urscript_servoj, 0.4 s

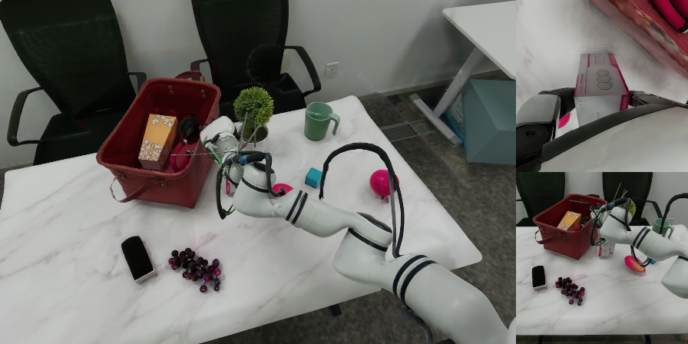R joints 59 -83 -133 54 -10 -50 32, 628 14 122, 4 -13 -99, 98 -19 7, 58, tips 4 48 160, 2 131 168, -5 87 92, -23 87 84, -42 90 82. Camera 158 229 764, 49 -33 -81, -57 -82 -1
servoj([1.0280, -1.4415, -2.3142, 0.9386, -0.1746, -0.8660, 0.5513])
rq_move(98)
set_thumb([0.004, 0.048, 0.160])
set_index([0.002, 0.131, 0.168])
set_middle([-0.005, 0.087, 0.092])
set_ring([-0.023, 0.087, 0.084])
set_little([-0.042, 0.090, 0.082])

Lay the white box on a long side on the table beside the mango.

servoj([0.7005, -1.1442, -2.0984, 1.4764, -0.0461, -0.8053, 0.7479])
rq_move(216)
set_thumb([0.004, 0.047, 0.160])
set_index([0.002, 0.132, 0.168])
